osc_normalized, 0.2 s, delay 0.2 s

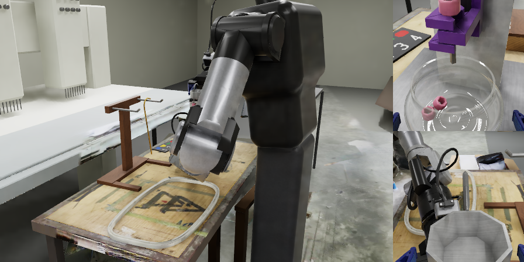R 304 -106 243, -19 96 -21, 98 20 0, 79. L 284 -31 35, 47 -85 -22, -87 -49 0, 91. Camera -344 993 497, 49 -82 -30, -86 -52 0

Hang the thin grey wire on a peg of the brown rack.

[0.018, -0.072, -0.002, 0.000, 0.000, 0.000, -0.55, -0.037, 0.061, 0.020, 0.000, 0.000, 0.000, -0.79]
